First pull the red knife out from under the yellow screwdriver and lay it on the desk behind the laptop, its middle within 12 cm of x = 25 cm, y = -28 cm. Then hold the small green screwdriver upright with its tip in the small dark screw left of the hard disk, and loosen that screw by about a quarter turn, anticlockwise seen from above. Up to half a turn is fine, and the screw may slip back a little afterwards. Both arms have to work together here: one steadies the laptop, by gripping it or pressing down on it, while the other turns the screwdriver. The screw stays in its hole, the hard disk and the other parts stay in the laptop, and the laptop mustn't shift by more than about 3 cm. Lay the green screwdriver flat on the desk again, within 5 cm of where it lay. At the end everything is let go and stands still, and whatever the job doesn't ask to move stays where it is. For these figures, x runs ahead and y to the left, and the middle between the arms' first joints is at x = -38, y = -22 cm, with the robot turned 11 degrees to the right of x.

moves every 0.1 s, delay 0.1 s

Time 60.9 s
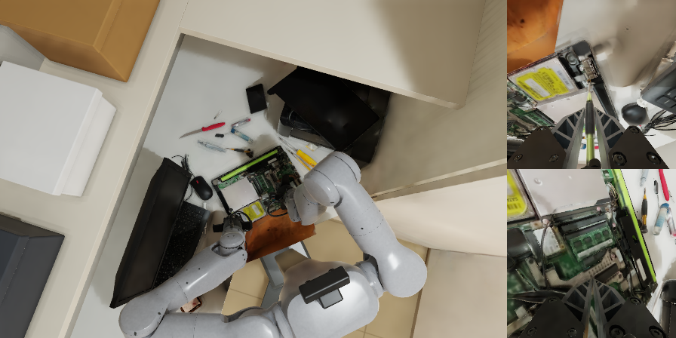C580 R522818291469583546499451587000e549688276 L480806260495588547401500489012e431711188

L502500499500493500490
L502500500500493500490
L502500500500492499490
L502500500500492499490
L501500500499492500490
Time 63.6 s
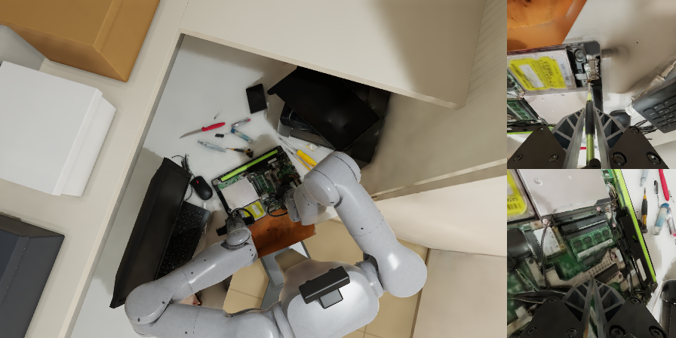C580 R522818291469583546499451587000e549688276 L480806260484589543407500464012e432715194

L495500502
L495500502
L495500502
L496500501
L498500500
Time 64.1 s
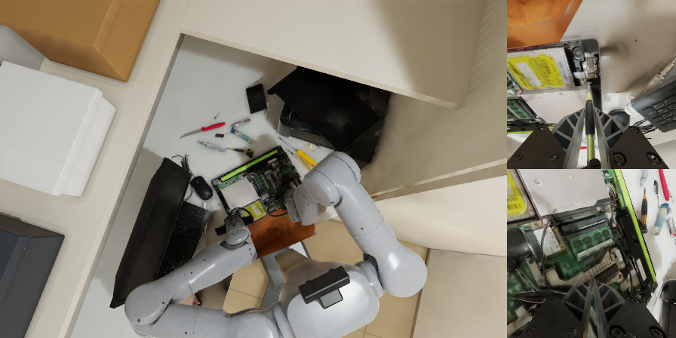C580 R522818291469583546499451587000e549688276 L478807261483588543407500464012e432715194

hold
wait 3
R500501500500501500506 L501491501501500499506
L501483501
L499482505499503500500
Re507502506 L498485509497507500500
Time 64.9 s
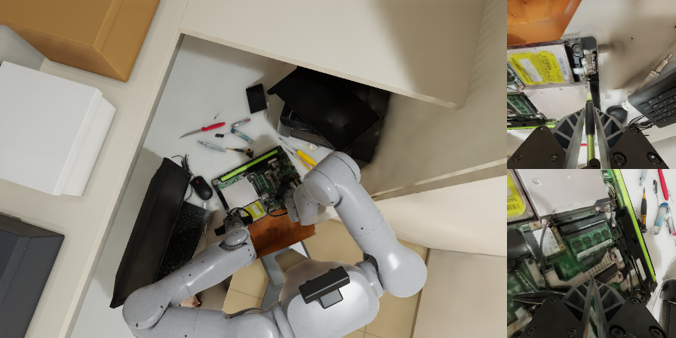C580 R522818291469583546500451587000e549688276 L478803260484589543406500465012e432713192

Re508502507 L495487519494514500500
L493488526491519500500
L490486532490521501500
L491486533490523501500
L491487534490523500500e506491525
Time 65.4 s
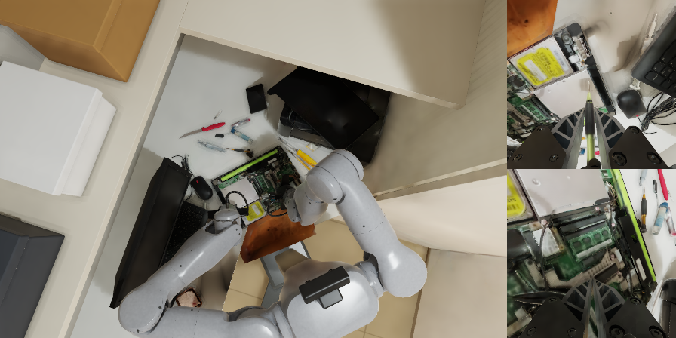C580 R522818291469583546500451587000e551688278 L477797271498596528400497502012e433706198

L491489533489523500500e509492530
L491492534489523501500
L491494536490523503500
L492497538490523504500
L486498540489526507500e548462563
